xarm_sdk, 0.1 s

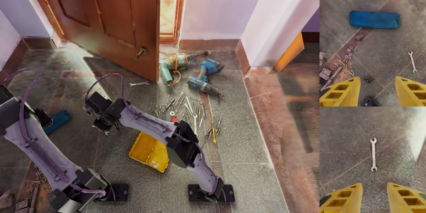R 273 249 154, 26 45 -86, 87 -50 0, 31. L 180 430 296, 31 34 -89, 74 -67 0, 46. Camera -93 8 873, 53 -1 -85, 0 -100 2
right.set_servo_cartesian([272.7, 249.5, 154.3, -179.9, -31.1, 60.0])
right.set_gripper_position(277)
left.set_servo_cartesian([179.8, 430.3, 296.4, -179.9, -27.4, 47.9])
left.set_gripper_position(413)

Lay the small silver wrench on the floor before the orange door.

right.set_servo_cartesian([270.0, 244.2, 140.0, -180.2, -28.9, 60.2])
right.set_gripper_position(290)
left.set_servo_cartesian([179.7, 430.2, 296.6, -179.9, -27.4, 47.9])
left.set_gripper_position(418)
